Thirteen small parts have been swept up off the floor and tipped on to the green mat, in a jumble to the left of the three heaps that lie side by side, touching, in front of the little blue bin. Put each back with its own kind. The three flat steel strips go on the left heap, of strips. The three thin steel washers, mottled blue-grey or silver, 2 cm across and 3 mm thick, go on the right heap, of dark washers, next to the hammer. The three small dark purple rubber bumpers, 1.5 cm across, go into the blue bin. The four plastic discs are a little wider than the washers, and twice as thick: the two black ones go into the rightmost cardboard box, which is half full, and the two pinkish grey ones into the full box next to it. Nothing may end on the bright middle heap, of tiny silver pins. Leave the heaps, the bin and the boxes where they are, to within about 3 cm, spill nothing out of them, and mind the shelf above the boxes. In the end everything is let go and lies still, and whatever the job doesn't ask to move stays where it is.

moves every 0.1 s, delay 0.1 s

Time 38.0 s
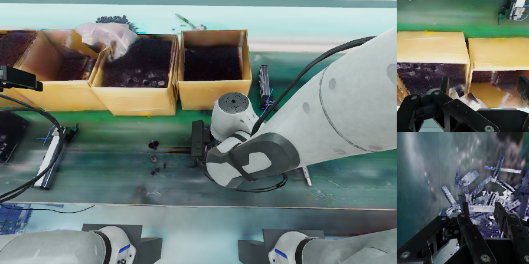C562 R519669312500600501503499600037e562515256 L398582322501589545400501501088e425532175

hold
hold
hold
R501504499
R501508499
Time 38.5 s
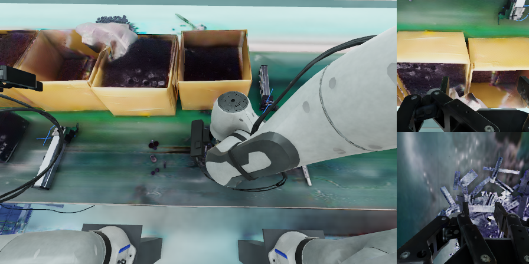C562 R519670312500600500502500600037e562515257 L398582322501589545400501501088e425532175

R500507500500500500514
R499502502500500501513
R499498502500500500513
R500498500500500500508
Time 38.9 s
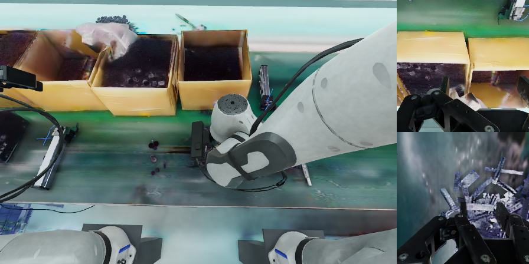C562 R519671312500600500503500600050e561515257 L398582322501589545400501501088e425532175

R500491500500500500493
R500482500500500500493
R500486499500500500493
R501495498
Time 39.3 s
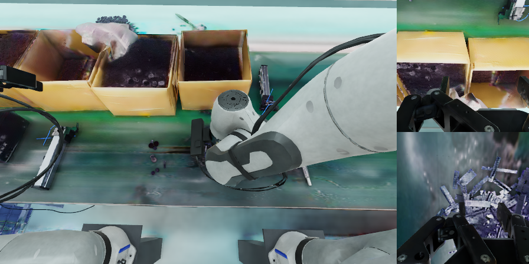C562 R519666313500600501503499600043e563514255 L398582322501589545400501501088e425532175

R500503499
hold
hold
hold
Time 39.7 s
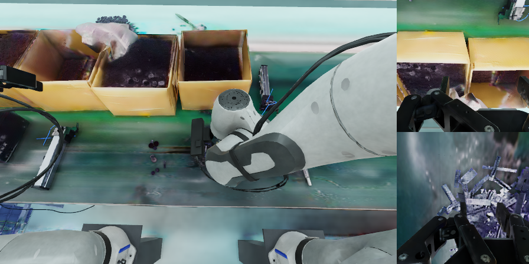C562 R519667312500600501503499600043e562514254 L398582322501589545400501501088e425532175

hold
R489500501499499500500e496502503
R459498504499497500500e486506509
R421495502499494500500e472512515
R396494495499493500500e461517516
R396495485500493499500e458520511
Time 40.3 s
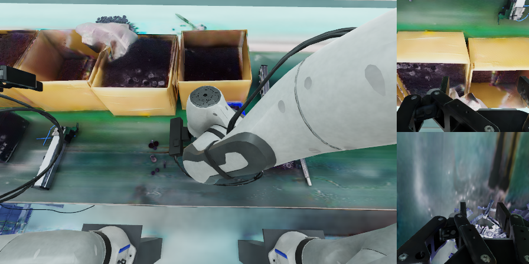C562 R491665311499600499494500600043e554517257 L398582322501589545400501501088e425532175

R414496481501494499500e463518506
R447498486501497499500e475512502
R482499497e491505500
R501500504
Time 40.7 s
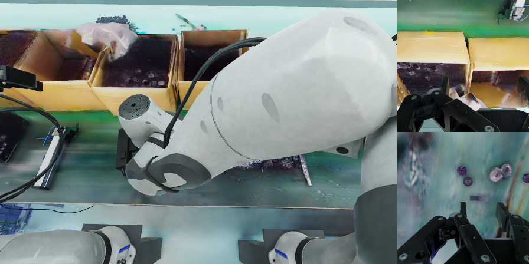C562 R466664305500600500489500599043e543523259 L398582322501589545400501501088e425532175

R503500502
hold
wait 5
R500515500
R500530500
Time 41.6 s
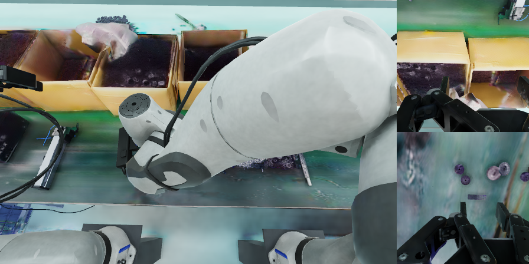C562 R467665306500600500489500599043e542524260 L398582322501589545400501501088e425532175

R499530500
R498517502
R498504502
R499504500
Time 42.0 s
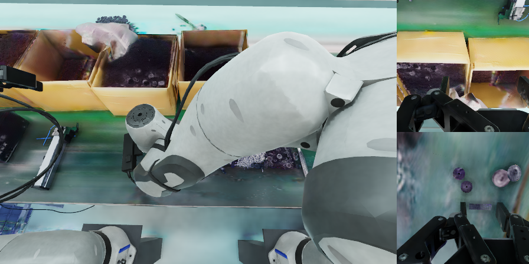C562 R467673306500600500489500599043e538527263 L398582322501589545400501501088e425532175

R500506500
R499503502
R499502501
R499502501500500500460
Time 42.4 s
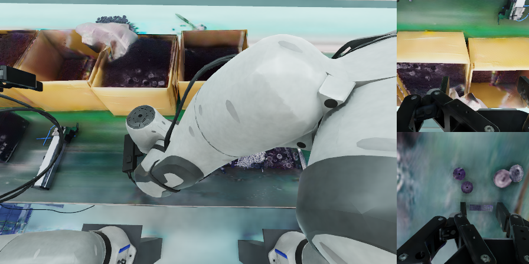C562 R467674306500600500489500599043e538528264 L398582322501589545400501501088e425532175

R499502500500500500460
R499502501500500500460
R499501501500500500469
R500501501500500500471
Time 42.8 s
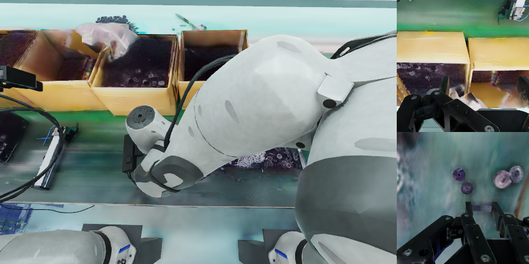C562 R466675306500600500489500599029e538527263 L398582322501589545400501501088e425532175

R500501500500500500471
R500501500500500500471
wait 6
R500479500
R500456500
R501460499
R503484496
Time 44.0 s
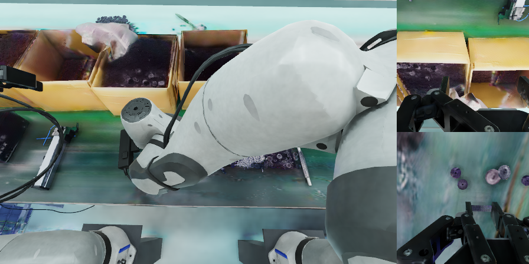C562 R466662306500600501489499599029e541524261 L398582322501589545400501501088e425532175

R501507497
R499503500
R499493501
R500495499
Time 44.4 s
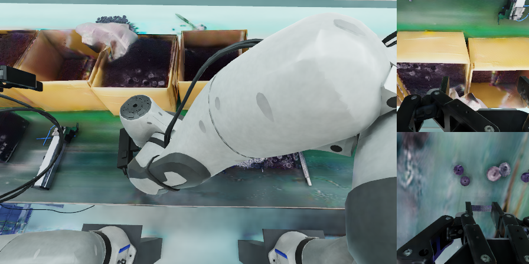C562 R467664306500600501489499599029e542523260 L398582322501589545400501501088e425532175

hold
hold
hold
hold
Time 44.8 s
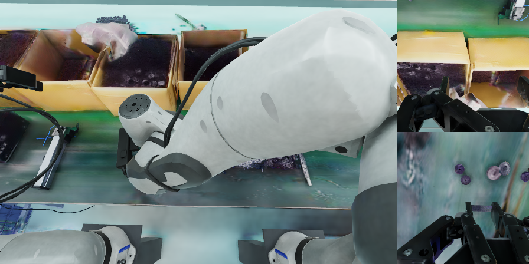C562 R466664306500600500489500599029e543523260 L398582322501589545400501501088e425532175

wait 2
R502500501500499500490e501500501
R508501505500496500490e504499502
R516502509500493500490e508498505
R524502514500490500490e512497506
R530503515500487500490e515496507
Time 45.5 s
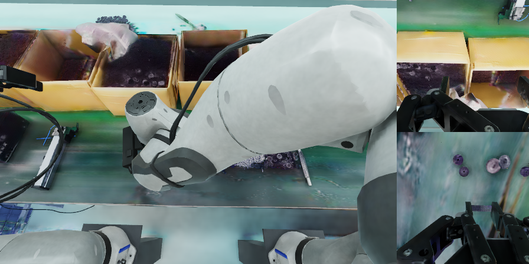C562 R472665309500600500479500598029e546522261 L398582322501589545400501501088e425532175

R535503515500485500490e518495507
R540504515500483500490e520495506
R542504515500481500490e522494505
R543504513500481501490e522494504
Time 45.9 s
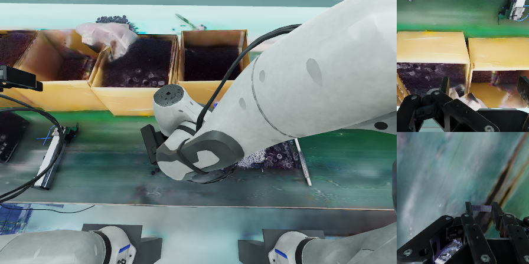C562 R488666315500600499455501589029e553520263 L398582322501589545400501501088e425532175

R544503510500481501490e522494502
R544503508501480500490e522494500
R542503506501480500490e520494499
R539504503500482500490e518495499
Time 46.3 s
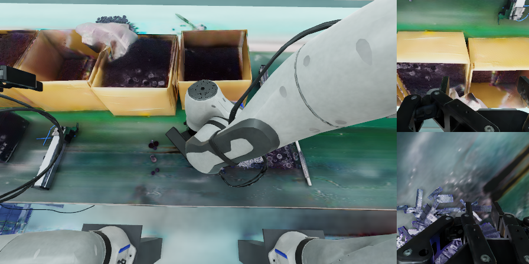C562 R506668319500600500431500572029e561518264 L398582322501589545400501501088e425532175

R536504501500484500490e516496498
R530502500500486500490e513496497
R524502499501488500490e510497497
R517501499500491500490e508498497
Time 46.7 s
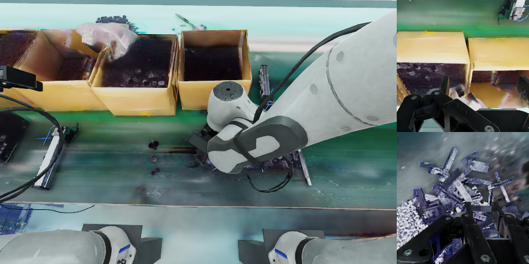C562 R519669319500600500417500556029e567516263 L398582322501589545400501501088e425532175

R510500499500495500490e505499498
R503500500e502499499
hold
hold
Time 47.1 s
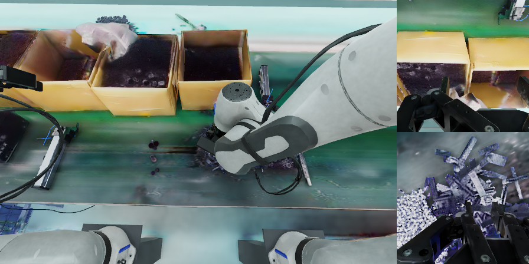C562 R522669319500600500415500552029e568516263 L398582322501589545400501501088e425532175

hold
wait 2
R500504500
R500508500
R500506501500500500514
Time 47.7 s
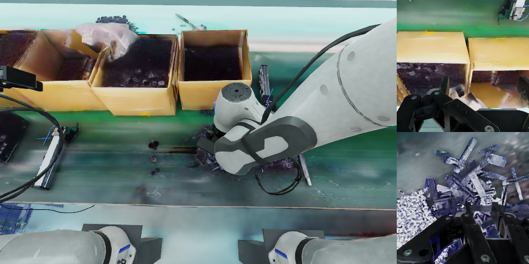C562 R522671319500600499415500553029e568516263 L398582322501589545400501501088e425532175

R500502502500500500509
R500498501501500500509
hold
R500491499500500500488
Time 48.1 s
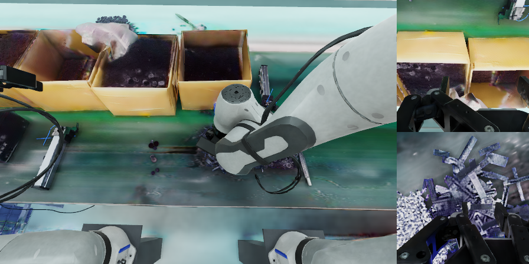C562 R522671319500600500415500553038e568516263 L398582322501589545400501501088e425532175

R500483500500500500489
R501486500500499500491
R501495498
R500503499
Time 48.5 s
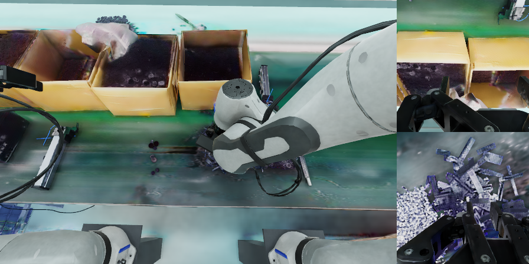C562 R522666319500600500415500552027e568514259 L398582322501589545400501501088e425532175

R500501501
R500501501
hold
hold
R495500501500501500500e499501502
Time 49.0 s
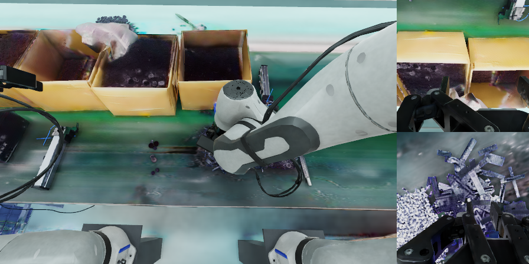C562 R522667319500600500415500552027e568515260 L398582322501589545400501501088e425532175

R483498501500503500500e495502503
R467497499499506500500e489504506
R453496497499508500500e483506507
R443496493499510500500e479508508
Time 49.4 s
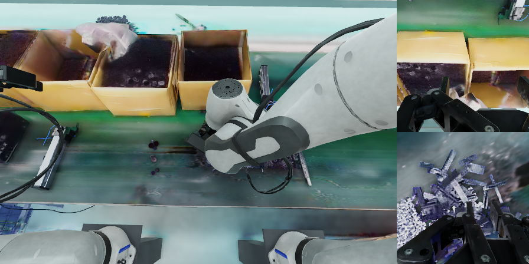C562 R510666319499600500419499558027e564516261 L398582322501589545400501501088e425532175

R436497488499512500500e474509506
R433497483499512500500e470510504
R433497479500512499500e468510500
R438498475500512498500e468510497
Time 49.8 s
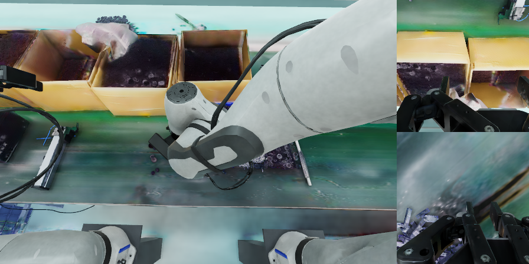C562 R482664312498600499430499572027e553520263 L398582322501589545400501501088e425532175

R444498474500511498500e470510495
R454499476500509499500e474509494
R466499481500507499500e481507494
R481500488501504499500e488504495
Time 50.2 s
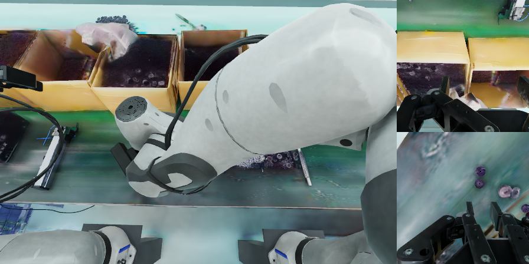C562 R462663301500600499440500580027e544523261 L398582322501589545400501501088e425532175

R493500497e495501498
hold
R502500502
hold
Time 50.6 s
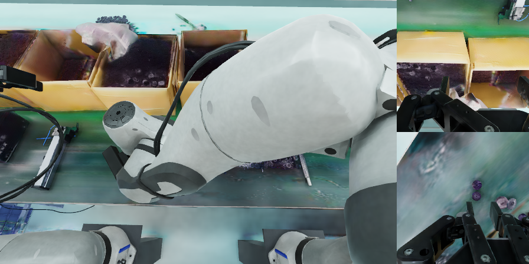C562 R460663300500600500441500581027e541524261 L398582322501589545400501501088e425532175

hold
R500515499
R500530499
R499529500
R499515502
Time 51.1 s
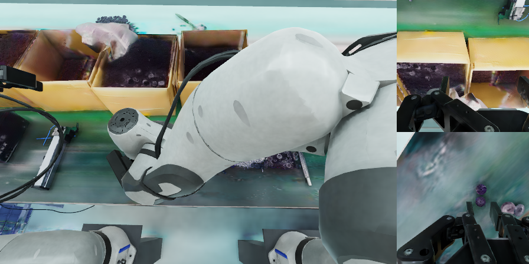C562 R460673300500600500441500581027e538527263 L398582322501589545400501501088e425532175

R499503502
R501505500
R500507500
R499503501500500500473
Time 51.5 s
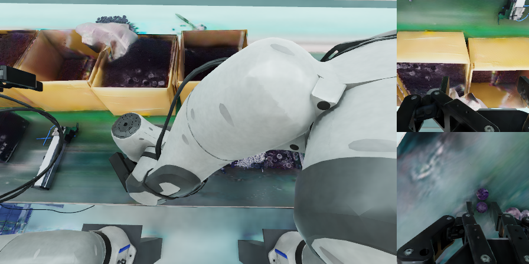C562 R460675300500600500441500581027e537529264 L398582322501589545400501501088e425532175

R499500501500500500473
R500500501500500500475
R501500501500500500485
R501500501500500500486
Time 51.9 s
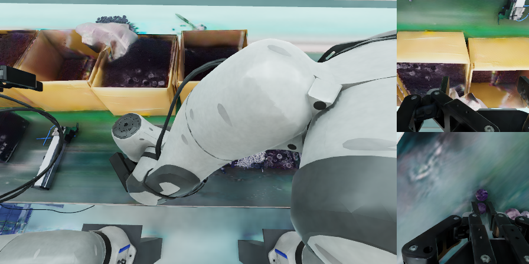C562 R460675300500600500441500581014e537528264 L398582322501589545400501501088e425532175

R500500500500500500486
R500500500500500500486
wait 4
R500478500
R500456500
R502461499
R503487497
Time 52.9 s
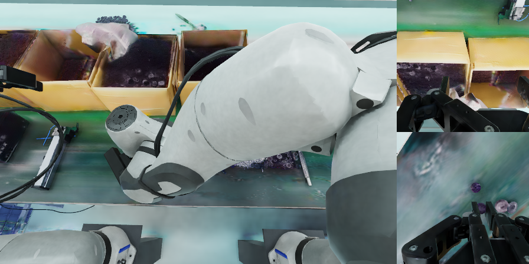C562 R460661301500600501441499581014e540525261 L398582322501589545400501501088e425532175

R500509498
R499505501
R500496502
R501498500
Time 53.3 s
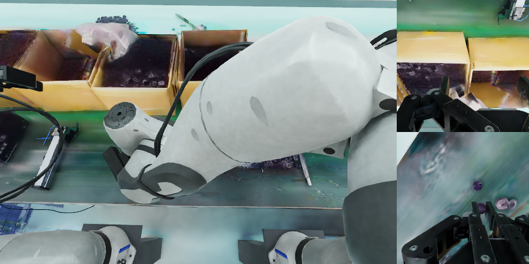C562 R460663300500600500441500581014e541524260 L398582322501589545400501501088e425532175

hold
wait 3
R504499506e502499501
R515496521501499501490e509497504
R533492542502498501490e518494506
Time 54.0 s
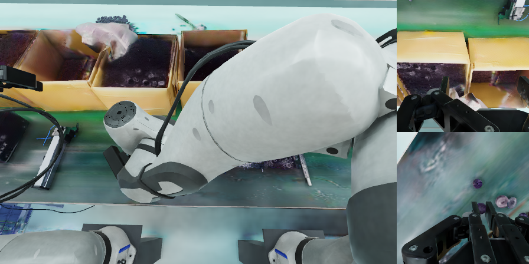C562 R462663303500600501441499581014e544523261 L398582322501589545400501501088e425532175

R551488558503497501490e527490506
R564486563503496501490e531489504
R574485562504495501490e534488502
R582485557504496500490e534488498
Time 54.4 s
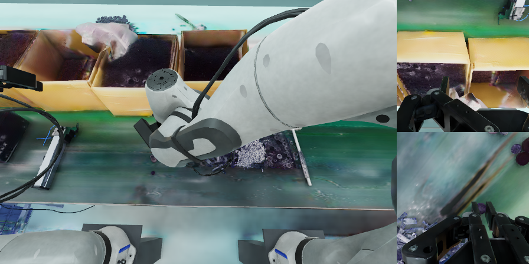C562 R488658330499600505437495577014e554519263 L398582322501589545400501501088e425532175

R584485549504496500490e532489495
R579487539504496499490e527491493
R569489529503496499490e522492492
R552492518502497499490e515494492
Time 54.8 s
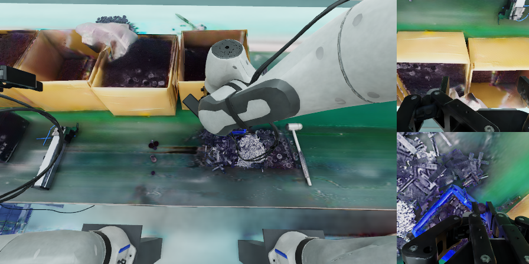C562 R522653348500599511432492573014e566516261 L398582322501589545400501501088e425532175

R530495509e509497494
R510498501e503498497
hold
R499499499
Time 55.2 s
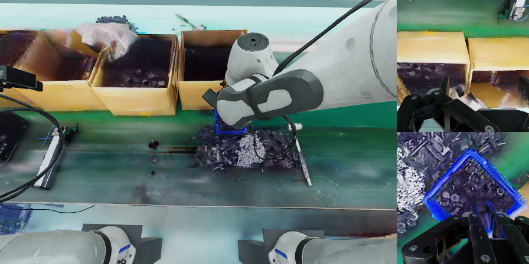C562 R529651350500599512431491572014e569515260 L398582322501589545400501501088e425532175

hold
hold
R500514499
R500527500
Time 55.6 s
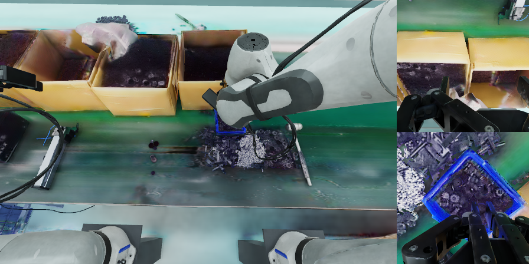C562 R529652350500599511431492572014e569516262 L398582322501589545400501501088e425532175

R500534501
R500520503
R499503502501500499514
R499496501501500499513
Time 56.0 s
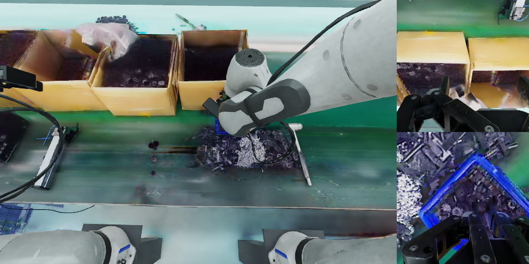C562 R529661350499599512431491572014e568518267 L398582322501589545400501501088e425532175

R500499500500500499513
R501500500500500500507
R500481500
R500461500
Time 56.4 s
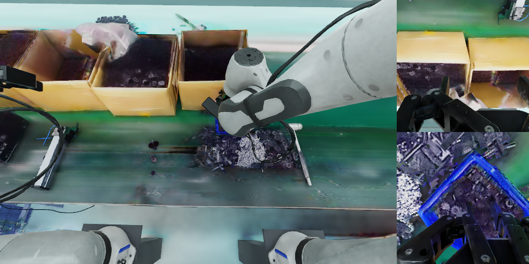C562 R529659350500599513431491572027e568517265 L398582322501589545400501501088e425532175

R501467499
R500490497
R499509499
R500504502
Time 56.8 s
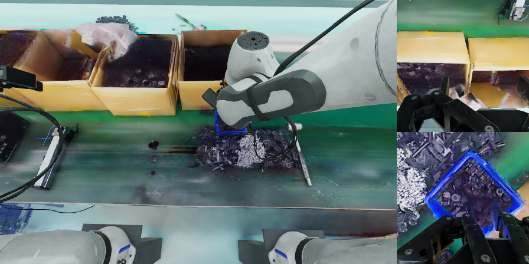C562 R529652350500599512431491572028e569514259 L398582322501589545400501501088e425532175

R500497501
hold
hold
hold
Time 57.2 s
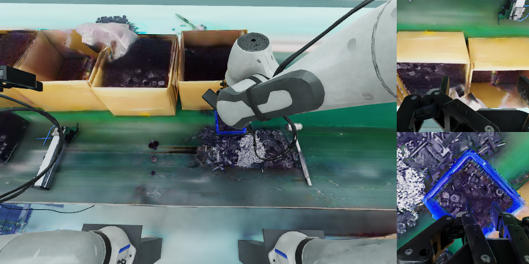C562 R529651350500599512431491572028e568515260 L398582322501589545400501501088e425532175

hold
R493501498e498501502
R475504492499501500500e493503504
R449507483497502501500e484505507
R427510473496503502500e476508509
R416511462496504502500e470509507
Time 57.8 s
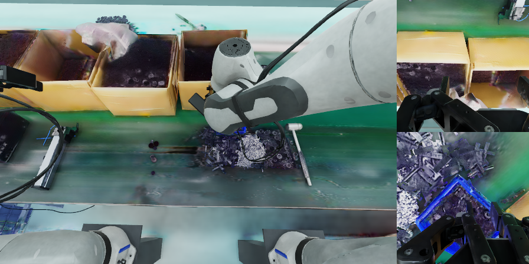C562 R510653343499600509433492574028e563516261 L398582322501589545400501501088e425532175

R412513450496505501500e466511503
R413515440496505500500e463512500
R418515435495505500500e462513496
R431514435496505499500e464512492
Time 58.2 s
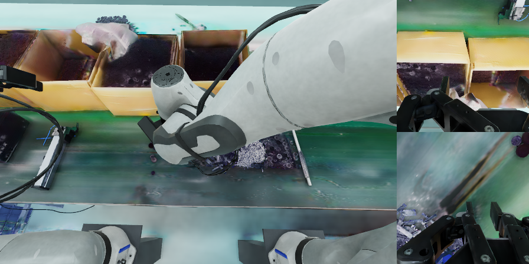C562 R474659318498600503438496578028e549521261 L398582322501589545400501501088e425532175

R445512440497504499500e469511489
R461509452498503498500e477508489
R479506473e487505494
R493502493e495502499
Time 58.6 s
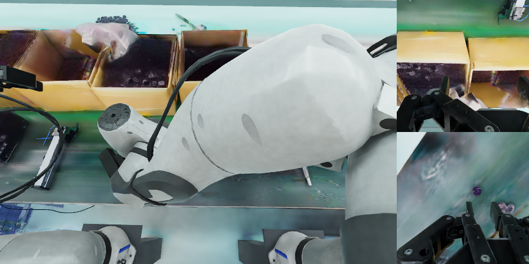C562 R456663297500600500441500581028e539524257 L398582322501589545400501501088e425532175

hold
R501500502
hold
hold
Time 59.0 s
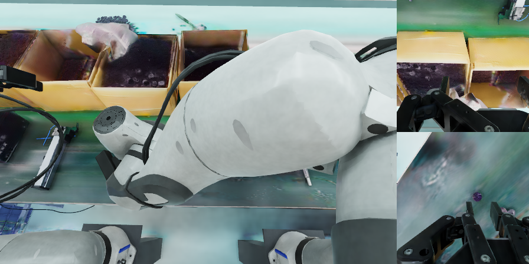C562 R456663297500600500441500581028e537525258 L398582322501589545400501501088e425532175

R500515500
R500530500
R499530501
R498516502
R498504502
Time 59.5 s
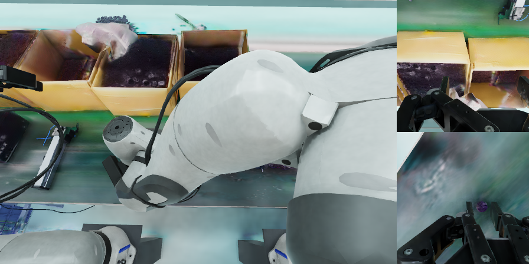C562 R456673297500600500441500581028e534529261 L398582322501589545400501501088e425532175

R500505500
R500507501
R499503501501500500473
R499500501500500500473
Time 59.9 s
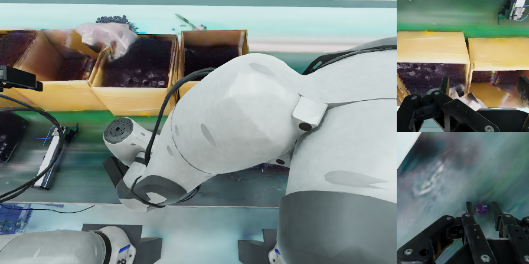C562 R456675297500600500441500581025e533530261 L398582322501589545400501501088e425532175

R500500500500500500475
R500501501500501500484
R500501501500500500487
R500500501500500500487
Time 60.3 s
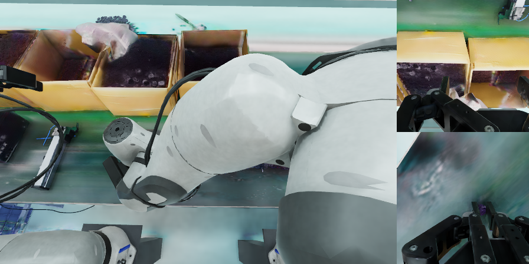C562 R456675297500600500441500581014e534528260 L398582322501589545400501501088e425532175

R500500501500500500487
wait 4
R500478499
R500455499
R501461499
R504487498
R501510499
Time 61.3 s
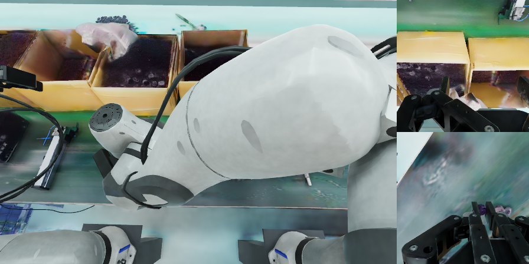C562 R456662297501600500441501581014e539524257 L398582322501589545400501501088e425532175

R499505501
R500496501
R502497500
hold
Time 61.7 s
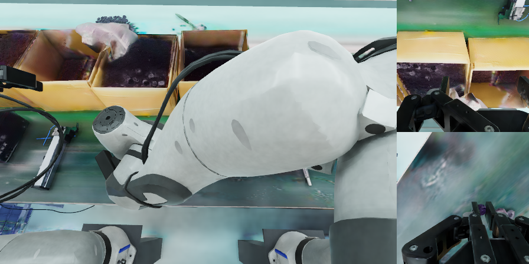C562 R456663297501600500441501581014e538525257 L398582322501589545400501501088e425532175

hold
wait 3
R504499506e503499501
R515497521501499501490e509497504
R532493541502498501490e518493508
